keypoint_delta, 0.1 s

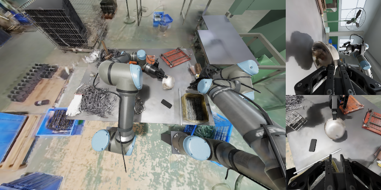R 372 586 340, -38 89 24, 55 1 83, 33. L 193 628 457, 83 7 -56, 6 -100 -4, 15. Camera 753, -4 91 41, 100 4 0

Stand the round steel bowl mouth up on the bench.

R500500500502500504497500496 L500500500499515501501485499
